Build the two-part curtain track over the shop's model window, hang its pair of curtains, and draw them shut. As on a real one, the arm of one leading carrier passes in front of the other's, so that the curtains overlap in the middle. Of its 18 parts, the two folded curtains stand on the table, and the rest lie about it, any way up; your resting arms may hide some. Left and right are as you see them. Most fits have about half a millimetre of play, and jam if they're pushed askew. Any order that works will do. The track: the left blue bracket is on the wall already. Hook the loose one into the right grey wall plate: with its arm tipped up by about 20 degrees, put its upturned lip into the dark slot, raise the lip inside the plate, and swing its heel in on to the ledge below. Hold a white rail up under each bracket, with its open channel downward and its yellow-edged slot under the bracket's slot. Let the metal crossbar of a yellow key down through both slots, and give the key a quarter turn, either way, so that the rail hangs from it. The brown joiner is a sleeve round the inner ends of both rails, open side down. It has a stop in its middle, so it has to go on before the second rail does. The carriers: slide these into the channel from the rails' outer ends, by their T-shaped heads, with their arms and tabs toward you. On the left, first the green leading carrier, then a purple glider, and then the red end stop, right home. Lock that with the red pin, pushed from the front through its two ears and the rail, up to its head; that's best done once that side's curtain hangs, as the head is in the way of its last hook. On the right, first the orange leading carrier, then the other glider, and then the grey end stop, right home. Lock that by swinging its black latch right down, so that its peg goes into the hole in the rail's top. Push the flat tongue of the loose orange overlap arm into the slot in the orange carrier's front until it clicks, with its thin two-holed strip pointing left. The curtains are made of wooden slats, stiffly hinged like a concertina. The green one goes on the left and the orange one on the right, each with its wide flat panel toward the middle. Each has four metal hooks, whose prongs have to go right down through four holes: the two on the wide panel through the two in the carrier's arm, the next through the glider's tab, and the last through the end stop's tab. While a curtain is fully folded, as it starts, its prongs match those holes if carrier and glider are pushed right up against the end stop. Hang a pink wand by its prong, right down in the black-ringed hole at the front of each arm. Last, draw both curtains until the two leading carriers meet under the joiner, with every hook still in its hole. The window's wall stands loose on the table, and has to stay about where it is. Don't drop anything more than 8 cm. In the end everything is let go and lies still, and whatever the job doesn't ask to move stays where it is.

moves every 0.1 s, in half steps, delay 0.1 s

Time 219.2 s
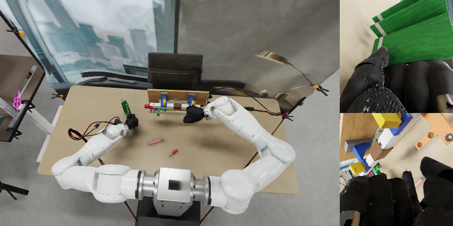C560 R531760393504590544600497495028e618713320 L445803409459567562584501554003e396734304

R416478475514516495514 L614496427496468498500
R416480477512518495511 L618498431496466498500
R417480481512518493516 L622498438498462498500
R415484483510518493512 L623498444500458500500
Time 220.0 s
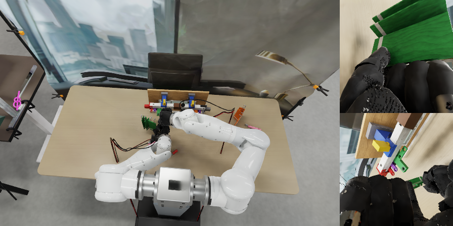C560 R502755390532580551592486464069e596720337 L486801391430565529540502592003e434762306

R398522532508522461519 L561496548506452502500
R405532548507520457512 L542494558506460502500
R425536551508514461505 L519494547504472502500
R445534549508510465500 L510496533502482502500
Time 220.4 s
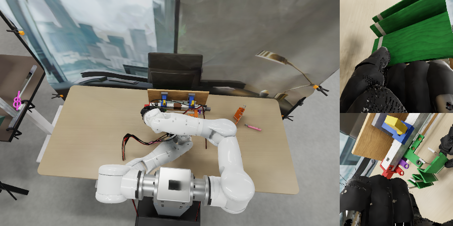C560 R484761397560565547578465449092e564718347 L497799400424564509510498599003e463762314

R467528542505506478500 L503500516500492502500
R476520528501502488500 L502500506
R491508515 Le511502489
R496502504e492488502 Le511502489
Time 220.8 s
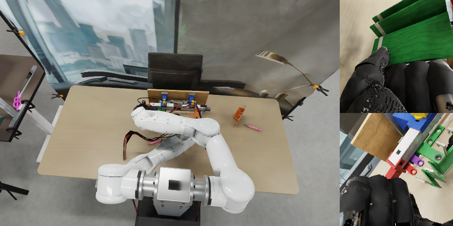C560 R478766405570554546570456445092e547716347 L498798404422563506505497600003e469760317

Re498488502 L502506496
L502504498
hold
hold
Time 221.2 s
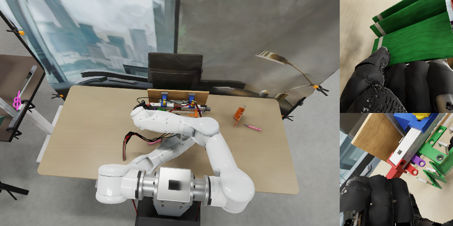C560 R478766405570554546570456445092e546715347 L498799404423563505505498600003e470760316

hold
hold
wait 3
L500500506
L501500512498500502500
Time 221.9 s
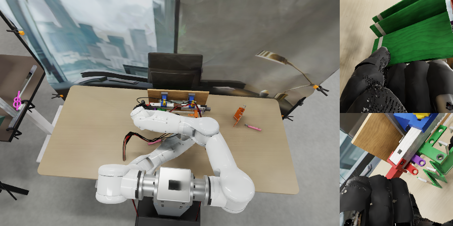C560 R478766405570554546571456445092e546715347 L498800404423563505505498600003e470760316

L501498510
L503498510498500502500
L503498514
L501498512
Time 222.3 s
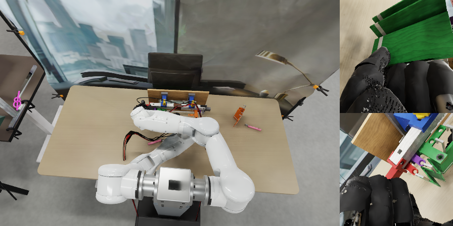C560 R478766405570554546571456445092e546715347 L498800406422562504505499600003e471759318

L501498510
L500500508
L501500510
L501500510
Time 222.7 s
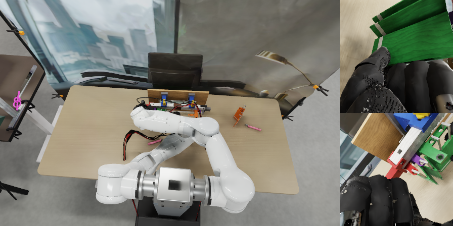C560 R478766405570554546571456445092e546715347 L499800407422562504505499600003e472758319

L500502506
L500502504
L500506502
L500508502
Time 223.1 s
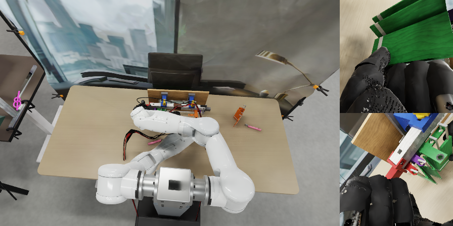C560 R478766405570554546571456445092e546715347 L499800408422562504505499600003e473757320

L500510500
L500510500
L502510502
L500512502
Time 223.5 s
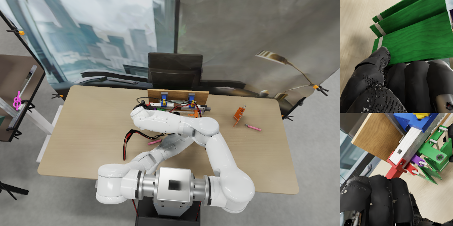C560 R478766405570554546571456445092e546715347 L499803408422562504505500600003e473757320

L500506502
hold
hold
hold
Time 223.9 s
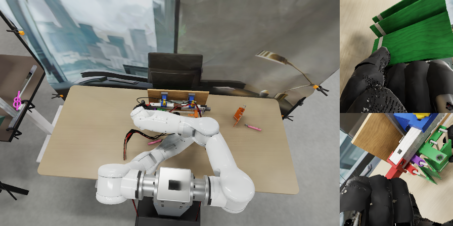C560 R478766405570554546571456445092e546715347 L499803409422562504505499600003e473757320

L502500500498500500514
L500500498498500500514
L500500498498500500508
hold
hold
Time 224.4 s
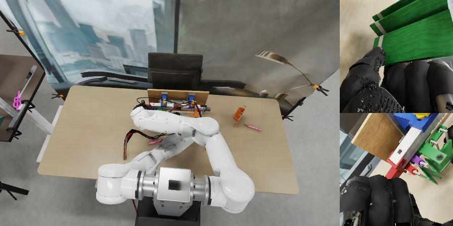C560 R478766405570554546571456445092e546715347 L499804408422562504505500600012e474757320

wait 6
L518484501
L538470500502500500500
L542470495498522498500
L529480490490544497500
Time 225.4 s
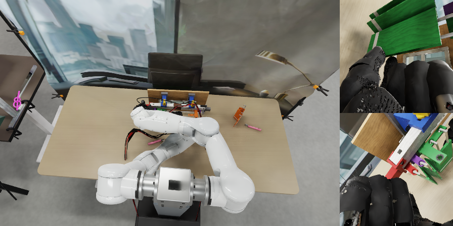C560 R478766405570554546571456445092e546715347 L505799409422562508511501599012e472757319

L515490477486552495500
L514488469488554495500
Re500484504 L514490459488554495500
Re500482504 L511492453486554495500
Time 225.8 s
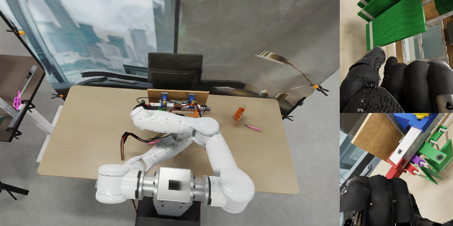C560 R477766404570555546571456445092e546714347 L507797404430566527543509590012e459762315

R502496504 L509492449486552495506
L505494446488552495506
L502498440488554495506e390476505
L498500436488554497500e391462515
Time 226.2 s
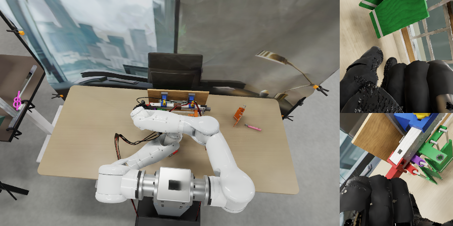C560 R478766405570554546571456445092e546713348 L510796394447573544574515565017e439761312

L496500438488554499505
L498502438488552497500
R523488485495508510500 L496506438486552497505
R544476471489516521500 L494510438486552497500e421432527
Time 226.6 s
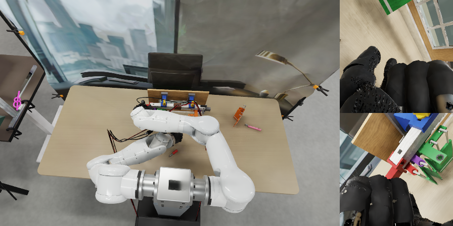C560 R478765404570555545571456444092e548713348 L510797380469579553594517530022e419752315

R572462464484524531500 L492512440488552497505e434428528
R588456457480530537500 L490514442488554499500
R600456466482534539500e626498494 L493516446488554499505
R602462472484534539500e627496482 L493518452488552497500
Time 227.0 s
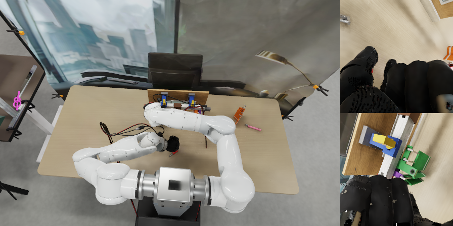C560 R493759396562575524568464436092e567714348 L510799367493585552598515489027e407740320

R613466487488536537500 L491524458486550497500
R618472493490538537500 L492526464486550499500
R623484507490538535500 L492528474488552499500
R621492519492536533500 L497528480488552497500
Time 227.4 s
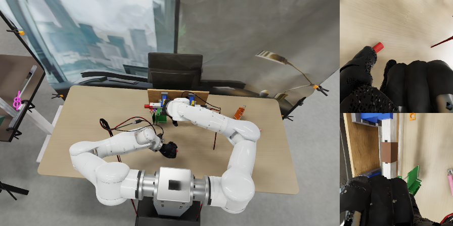C560 R518752393540592501556476421092e594715340 L509804357517590540584508447029e407733326

R612500527496532526500 L497530490488546497500
R598504530497526520500 L500528498490540499500
R567506522499518514500 L500522502492528500500
R549506519498512508500 L500514504494518500500
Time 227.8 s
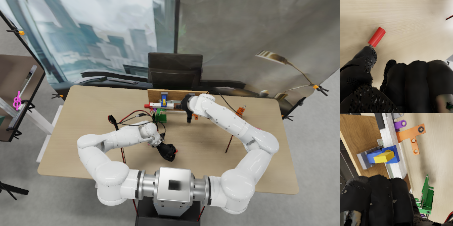C560 R535753398526596493545481413092e608717331 L510808355528592528567502426029e412732333

R523504509498506504500 L500508504498508500500
R510500503 L500504502
hold
hold
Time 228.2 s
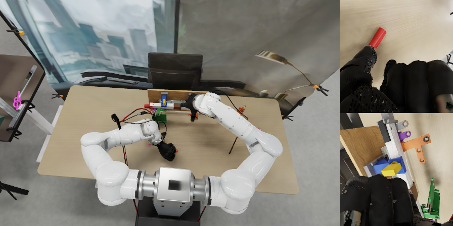C560 R540753400523597491542482411092e610717328 L510809355529592525563501422029e415733335

L506518504
L510532507
L510534505
L508528504
L506516502
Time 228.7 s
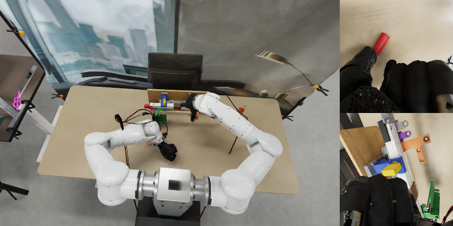C560 R540753400523597491542482411092e610717328 L511814357529592525563501422029e418734336

L504514502
L504514502
L504516502
L504516502
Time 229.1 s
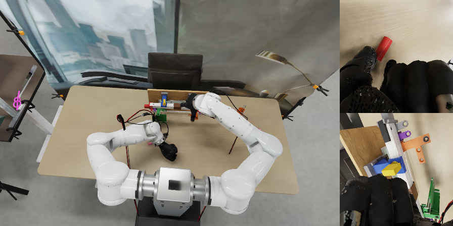C560 R540753400523597491542482411092e610717328 L513817357529592525563501422029e420736337

L502514502
L500512498498500500488
L500510498498500500488
L500508496498500500477
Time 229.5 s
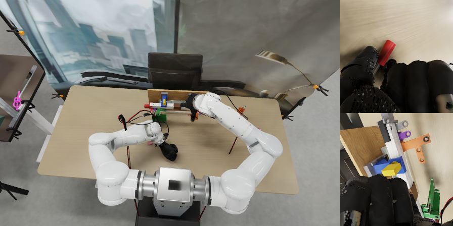C560 R540753400523597491542482411092e610717328 L513819358529592525563501422022e422737337

L500504496500500498483
L500502496500500498491
L500502498498500500491
L500502498498500500491
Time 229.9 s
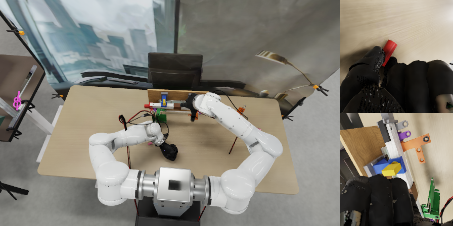C560 R540753400523597491542482411092e610717328 L513819358530592524563500422013e422737337

hold
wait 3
R488506497494508508500 L498474498
R478510493489518517500 L500446498
R461514488482528525492 L502430506511486491491
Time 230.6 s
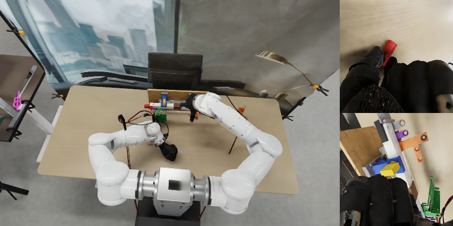C560 R538754399518598488539481410092e610718328 L513817357529593523563500423013e420736336

R451518487476534534492 L501430510523472483491
R447520485476534536483 L490440507527464478491
R449520485476536534487 L491442509527462476491
R447518485474536536481 L489444517528460474491
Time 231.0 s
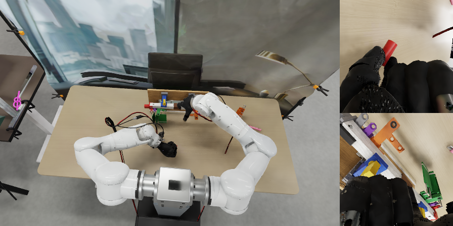C560 R529757396490595471521473406074e606723329 L512805361532583545579503438013e408733328

R447520485474536536487 L487448523528460474491
R451522485476536534481 L482450527528460474491
R449522483476534534487 L480450531528460474491
R451522483476536536484 L480452533527460476491
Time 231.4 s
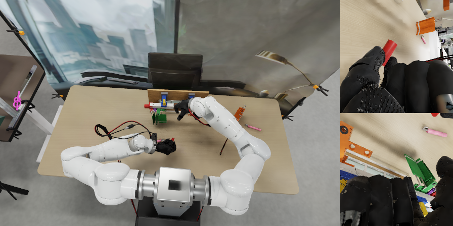C560 R517761393454580461503458409043e602732326 L508793369527562574595497469013e398731315

R453522483474536536491 L480454535527460476491
R461522482476532532500 L480454537529458476491
R467520486480528529500 L480456537529458476491
R477514489487520521500 L486460529525466476491
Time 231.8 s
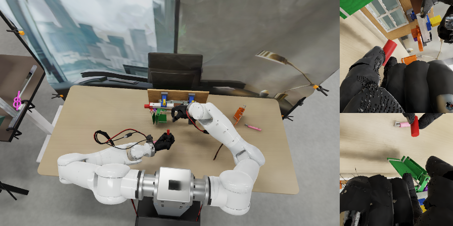C560 R510765391431562463493444417033e599739322 L504784377512543589599486494013e396732310

R483510491491512513500 L489464525521470479491
R490504495496506506500 L491476519515476487491
R496502498 L497482512509486489491
L498490508506494494491
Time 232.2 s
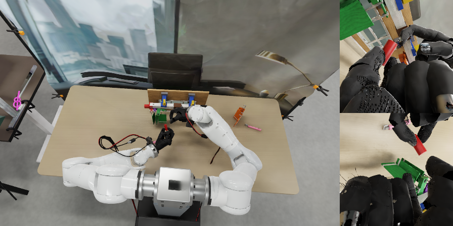C560 R508767389423555466492439421033e598744319 L501778381498530595596474510013e399737307

L500496504
hold
hold
hold
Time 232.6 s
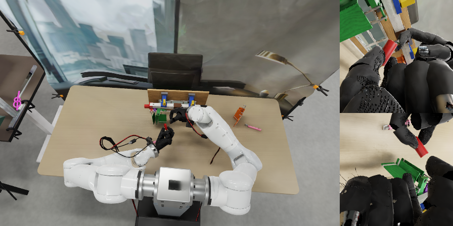C560 R508767389423554466492439421033e597744318 L501777382497528596595472511013e399738307

hold
R486508495498496502500
R473518490496494504500
R479518489496496504500
R483518489496496502495
R481516491498496502495
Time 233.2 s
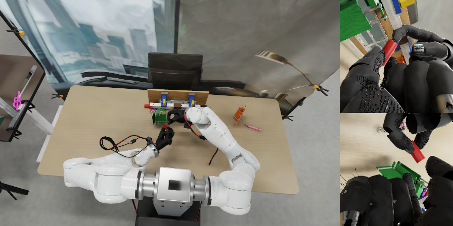C560 R504769388423552463495438422032e595746318 L501777382497528596595472511013e399738307

R481516489498496502500
R485514491
R490512493
R488510493
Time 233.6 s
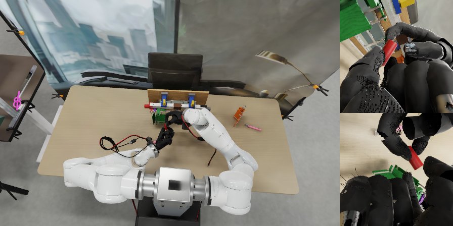C560 R501771386423551462498437422029e594747318 L501777382497528596595472511013e399738307

R492508494
R492508494
R490510493
R490508493
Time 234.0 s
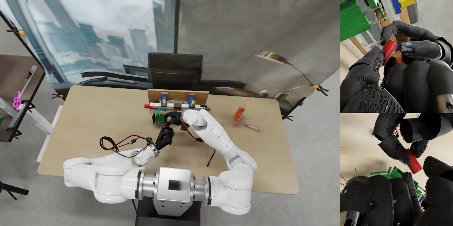C560 R499772385423551462498437422029e593748318 L501777382497528596595472511013e399738307

R496506496498498500473
R498502498498498500473
R500502498500500500492
R500502498500500500492
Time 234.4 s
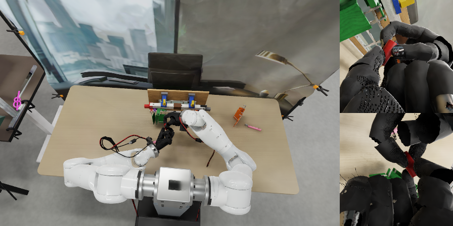C560 R498773385423551461498437422012e592748318 L501777382497528596595472511012e399738307

R500502498500500500492
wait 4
L500500500500500500516
L500500500500500500516
L500500500500500500509
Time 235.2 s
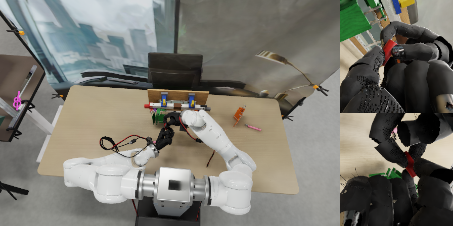C560 R498773385423550461498437422011e592748318 L501777382497528596595472512021e399738307

hold
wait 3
L501494478
L501488458
L500484438489504487500
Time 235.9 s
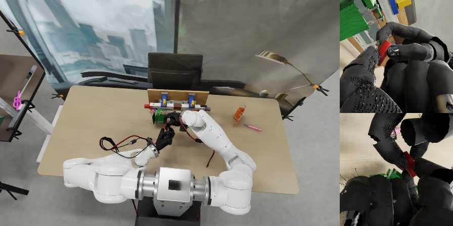C560 R498773385423551461498437422011e592748317 L501775378497527596595471511022e398737306

L498480432482508473500
R508492498510490497492 L490476442478510461500
R515486491520482495492 L485478453475512455500
R523482487529474490492 L478478467475512453513
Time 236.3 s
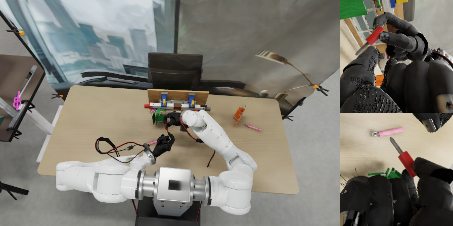C560 R499772384425553460501441419011e594747317 L501770368510538592587451511022e394733302

R523478483535468490492 L477482477475512453513
R519478485537466490492 L473484488475512455517
R515480485537466490492 L468486496475512457513
R507482488537466488492 L466486506479510459515
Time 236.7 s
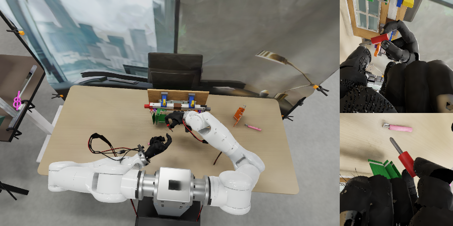C560 R503767381441570460521465409011e601743316 L495765363537548580562424517043e390726300

R503484488539464488492 L467490512482510461511
R495484490539464490492 L467492518480510463514
R494488492537466490492 L465492522480510463510
R488490495537466490492 L464492528479510459516e503514488
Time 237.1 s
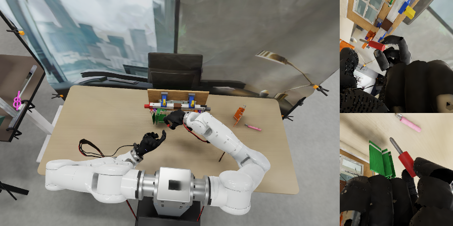C560 R503764379455583468540487409011e605740316 L490763366555546570542413525059e389724301

R484492497537464490492 L460494535479510455512e507522486
R478496499537464488492 L458498539477510453516
R476498503537466488492 L459500543475512455512
R470500508537466490492 L459500547475512455515
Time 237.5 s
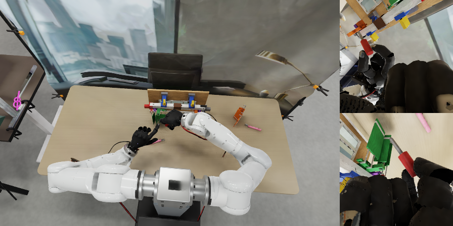C560 R500763379469594483562507422011e605737318 L482761373574535557514409538080e391728300

R467502512537466490492 L459500549477510453511
R463506514535464490492 L461502552477510453505
R461506516535464490492 L463504554477510453500
R459510525537466490492 L469504550479510459500e530544498
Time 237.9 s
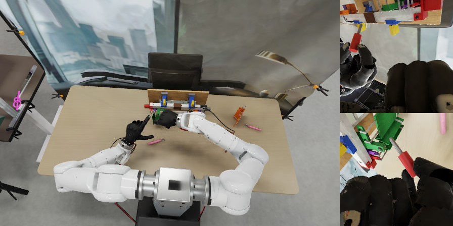C560 R493763381478598504581520445011e602736323 L474761383588516545487417555092e395734301

R456512529537466490492 L474506542482508463500e530542494
R454516533535466488492 L478508531486504473500
R452518537535464488492 L485506519491504483500
R454518539533468490492 L493502510496502492500
